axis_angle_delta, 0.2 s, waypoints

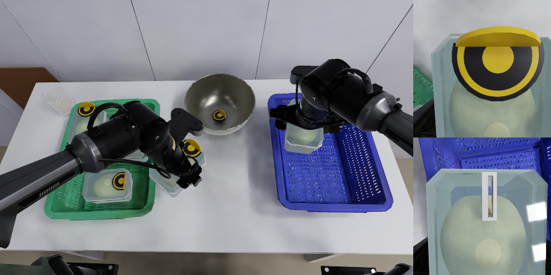R 336 -195 195, 24 -14 -96, -16 -98 10, 82. L 236 97 181, 10 -8 -99, -66 -75 0, 82. Camera 1 5 728, 50 4 -87, 2 -100 -4

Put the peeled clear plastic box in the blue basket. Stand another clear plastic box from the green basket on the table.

right position: 3.2 -5.6 -4.5; rotation: 0.04 0.14 0.99 2.8; gripper: 6.8
left position: 0.7 -5.8 -4.6; rotation: -0.04 -0.08 1.00 12.9; gripper: 6.8
